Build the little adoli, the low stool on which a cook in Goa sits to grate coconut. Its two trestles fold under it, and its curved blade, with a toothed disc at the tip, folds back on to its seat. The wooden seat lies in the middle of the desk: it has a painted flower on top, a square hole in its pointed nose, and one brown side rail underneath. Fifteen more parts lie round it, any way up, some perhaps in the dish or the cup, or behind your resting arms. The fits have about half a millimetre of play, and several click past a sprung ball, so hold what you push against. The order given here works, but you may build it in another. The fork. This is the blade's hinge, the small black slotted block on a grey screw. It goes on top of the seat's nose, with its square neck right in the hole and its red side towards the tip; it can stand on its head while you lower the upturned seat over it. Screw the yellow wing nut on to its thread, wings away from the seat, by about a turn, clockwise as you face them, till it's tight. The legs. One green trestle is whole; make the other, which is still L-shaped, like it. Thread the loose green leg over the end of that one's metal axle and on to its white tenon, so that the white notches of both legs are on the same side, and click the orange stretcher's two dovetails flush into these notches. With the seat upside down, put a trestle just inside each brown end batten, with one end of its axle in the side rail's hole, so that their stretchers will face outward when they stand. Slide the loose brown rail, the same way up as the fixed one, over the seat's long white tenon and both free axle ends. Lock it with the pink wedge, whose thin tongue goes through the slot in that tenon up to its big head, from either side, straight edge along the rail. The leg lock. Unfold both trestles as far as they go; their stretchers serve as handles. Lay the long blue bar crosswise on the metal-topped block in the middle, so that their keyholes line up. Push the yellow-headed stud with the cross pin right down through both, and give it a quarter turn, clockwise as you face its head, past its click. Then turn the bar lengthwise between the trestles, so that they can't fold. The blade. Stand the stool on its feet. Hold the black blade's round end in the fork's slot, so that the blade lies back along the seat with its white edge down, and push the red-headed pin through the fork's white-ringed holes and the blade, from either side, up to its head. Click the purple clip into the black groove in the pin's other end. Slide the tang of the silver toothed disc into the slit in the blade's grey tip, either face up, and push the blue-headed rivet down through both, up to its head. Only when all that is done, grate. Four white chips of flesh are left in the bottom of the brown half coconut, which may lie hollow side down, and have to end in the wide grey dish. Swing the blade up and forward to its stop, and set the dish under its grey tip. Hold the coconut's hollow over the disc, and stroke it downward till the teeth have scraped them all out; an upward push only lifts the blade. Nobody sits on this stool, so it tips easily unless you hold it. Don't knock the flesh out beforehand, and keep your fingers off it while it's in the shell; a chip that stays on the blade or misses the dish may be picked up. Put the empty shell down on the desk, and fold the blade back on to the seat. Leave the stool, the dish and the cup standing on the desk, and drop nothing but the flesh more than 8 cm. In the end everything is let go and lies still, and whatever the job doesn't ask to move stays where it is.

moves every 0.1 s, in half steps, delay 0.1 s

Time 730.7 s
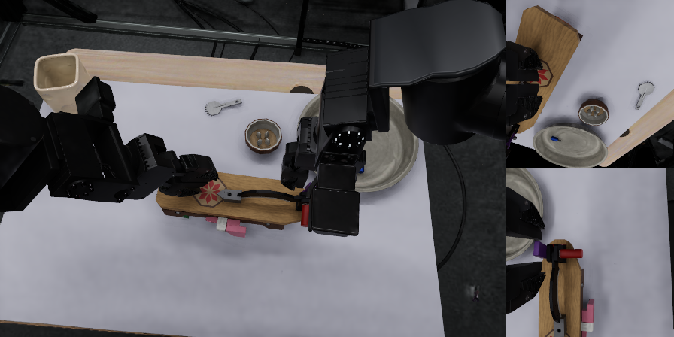C566 R526649308500600501401500511030e596556269 L482655315550583522573445540003e408537262

L501458552484468499500e490504496
L500472542488474499500e484514499
L502482534490478498500
L503488528490480499500
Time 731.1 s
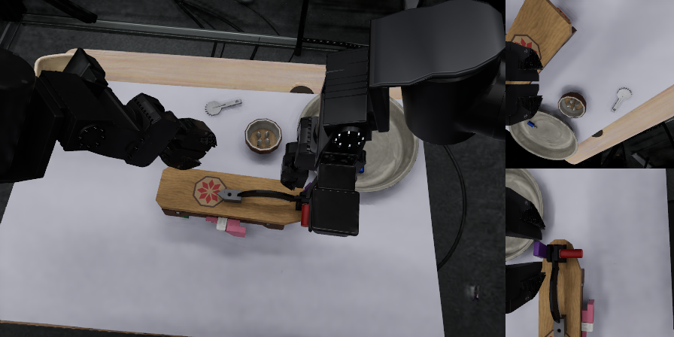C566 R526649308500600501401500511030e596556269 L482648325545586523562451561003e408537262

L501492524492484500500
L501496524492484500540
L499500528490482501540
L500498530490480501540e507510514
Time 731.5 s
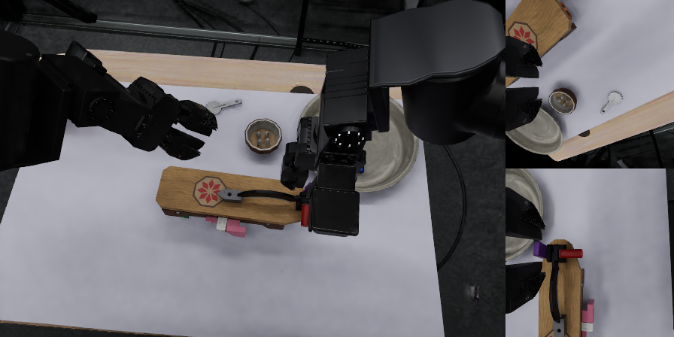C566 R526649308500600501401500511030e596556269 L481647329542588523554455571021e409538263

L501498522494486500527e501510510
L501498520492486498516
L499500526490480499508
L500500532490478501500
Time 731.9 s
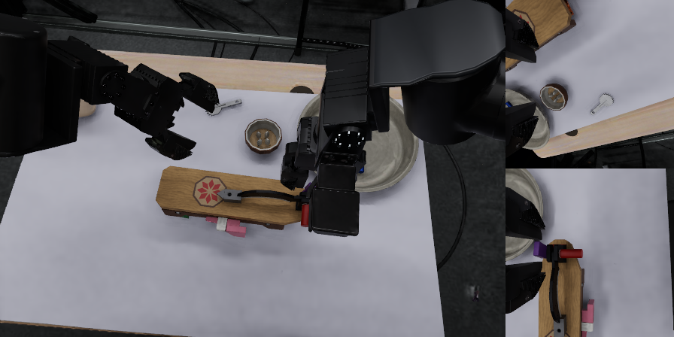C566 R526649308500600501401500511030e596556269 L481647335539589523543461581056e411539266

L501500520492486500500
L501500522492486500500
L499500526490482501500
L500498530490480501500
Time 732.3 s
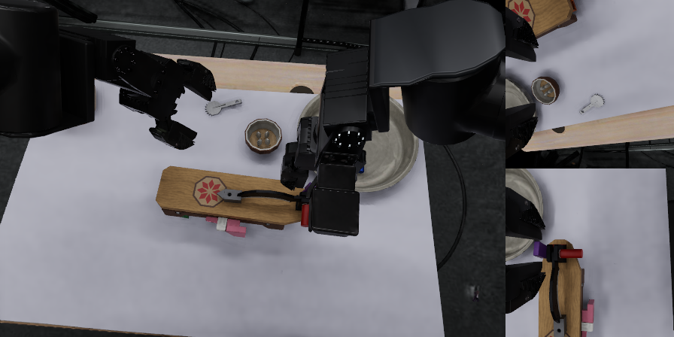C566 R526649308500600501401500511030e596556269 L481647340536591521533467588057e415540269

L501500520492486500500
L501500520492486500500
L499500526490482499500
L500500530490480499500
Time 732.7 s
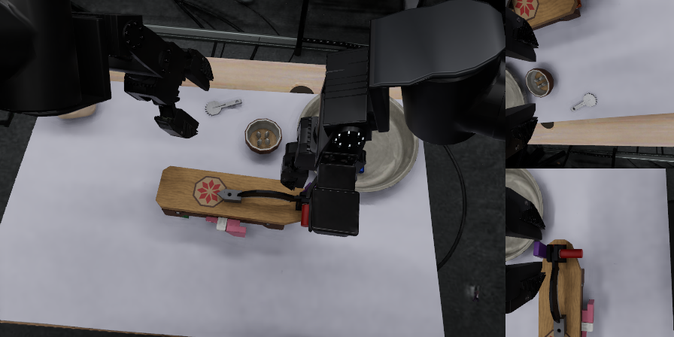C566 R526649308500600501401500511030e596556269 L480647345534592519522473594057e419541272

L501502520492484502500
L503504520492486502500
L503504524490482499500
L499506528490480499500
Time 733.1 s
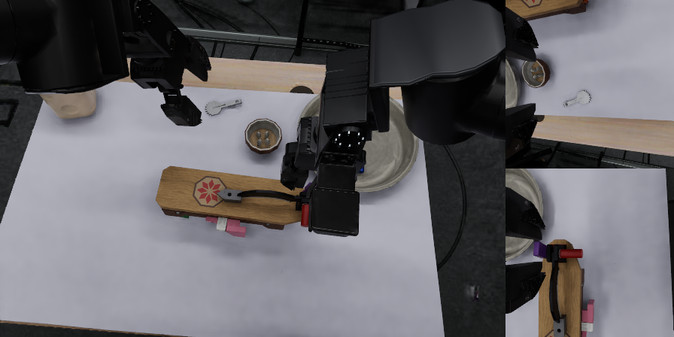C566 R526649308500600501401500511030e596556269 L480647350531594517509479597057e423543275

L501506522492486500500
L501512518494488500500
L501518518492486500500
L501522518492486502500
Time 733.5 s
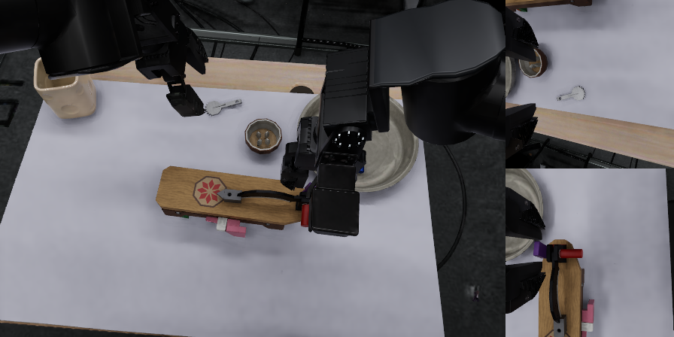C566 R526649308500600501401500511030e596556269 L479649354529594515499485599057e427546278

L501524518492486502500
L503522516492488500500
L501524514494490500500
L501526510496492500500
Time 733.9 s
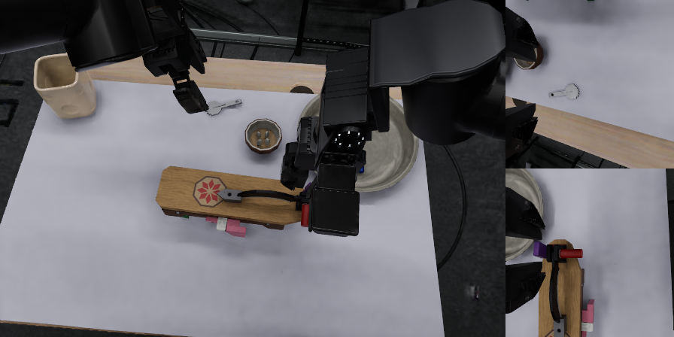C566 R526649308500600501401500511030e596556269 L479653357528595513491489599057e431550281

L502528508494492500500
L501528510494492500500
L501528510496492500500e505534512
L502530508496492500500e505536512
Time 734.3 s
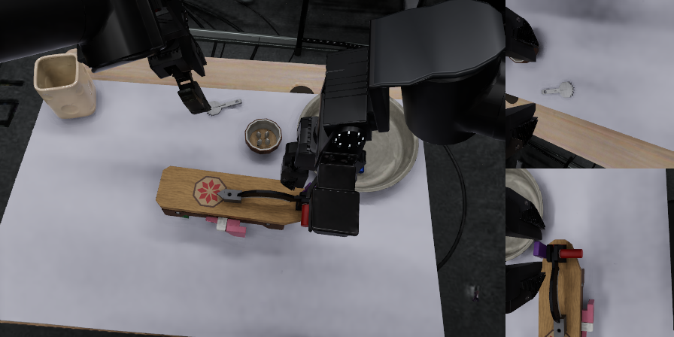C566 R526649308500600501401500511030e596556269 L479659360527596512485492599057e434556284

L504528508494492498500
L502518506496494500500
L504516504498496500500
L504516506498496500500
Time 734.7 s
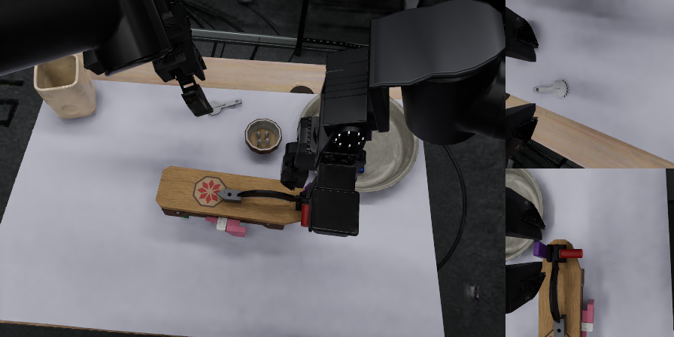C566 R526649308500600501401500511030e596556269 L479663361527596510481495598057e436560285

L502520506498496500500
L502520504496496500500
L502518502
L502516502498496500500e498524504
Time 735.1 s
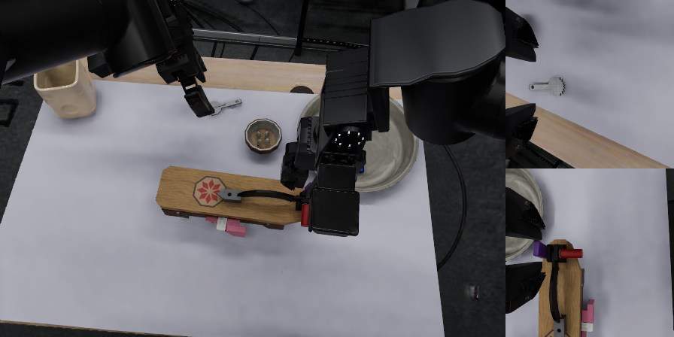C566 R526649308500600501401500511030e596556269 L479667363526596510478496597057e437564286

L502514502e496522504
L504512502498496498500
L500510502
L502508502498498500500
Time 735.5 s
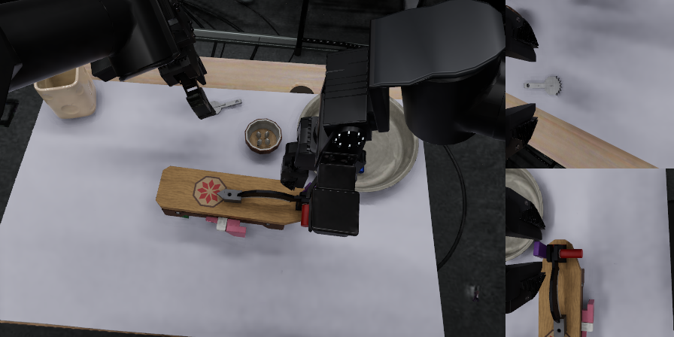C566 R526649308500600501401500511030e596556269 L479670363526596510476497597057e438567287

L504508502
L504508502498498500500
L502508500
L502508500498498500500
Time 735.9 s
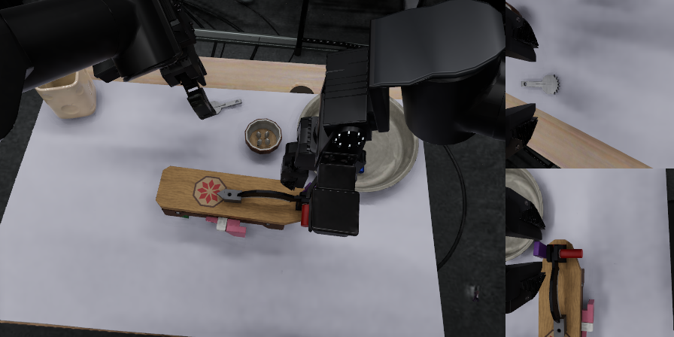C566 R526649308500600501401500511030e596556269 L479671364526596509475498597057e439569287

L502508500e496518502
L504508502498498500500e496518502
L504508502
L502508502500496498500
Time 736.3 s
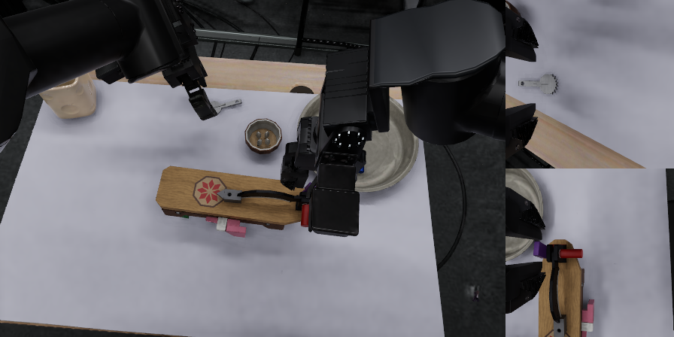C566 R526649308500600501401500511030e596556269 L479673364525596508473499596057e439572288

L502508500
L502508500
L500506500498498500500
hold
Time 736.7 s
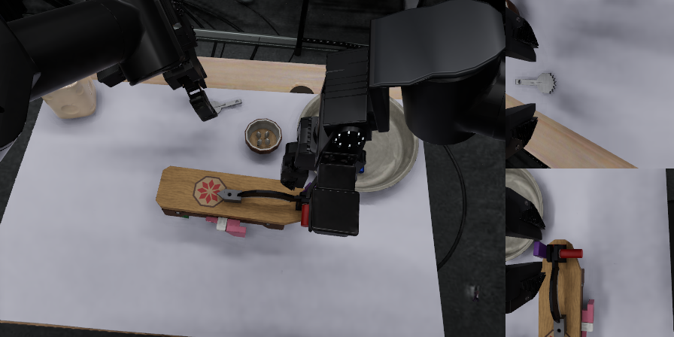C566 R526649308500600501401500511030e596556269 L479674365526596509472499596057e439573288

hold
hold
hold
L502506500500500500491
L504512502500502500491
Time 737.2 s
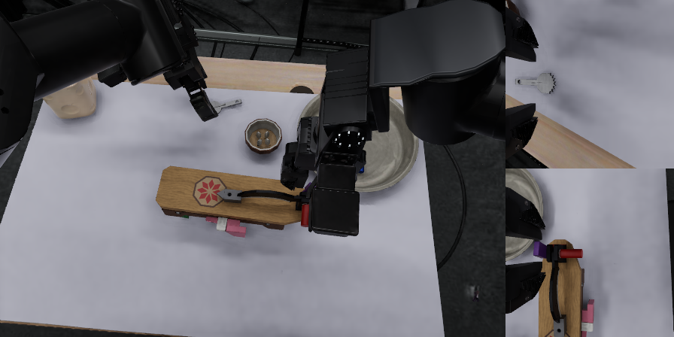C566 R526649308500600501401500511030e596556269 L479674365526596508472499596056e440574288

L504516502500502500493
L502514502
L500512500
L502512500500502500500
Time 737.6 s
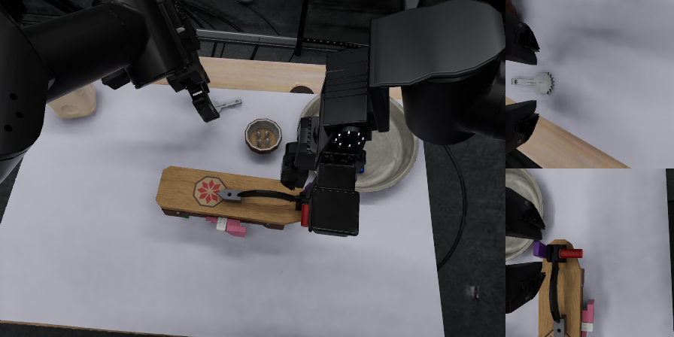C566 R526649308500600501401500511030e596556269 L480677365526596508472500596049e441576288

L502512502
L500510502
L500508502
L500508500
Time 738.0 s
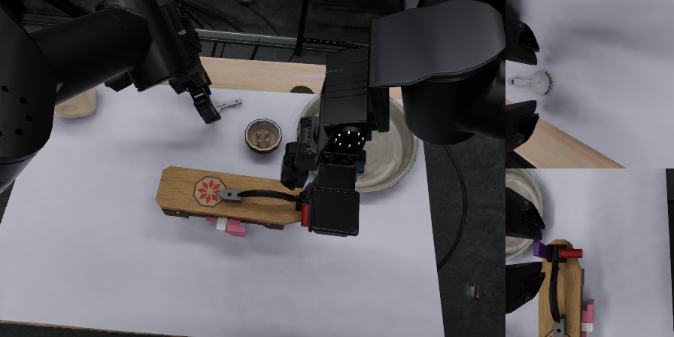C566 R526649308500600501401500511030e596556269 L480679365526596508473500596049e442578288

L500510500e496518500
L500510500e496518500
L504508500
L502506502
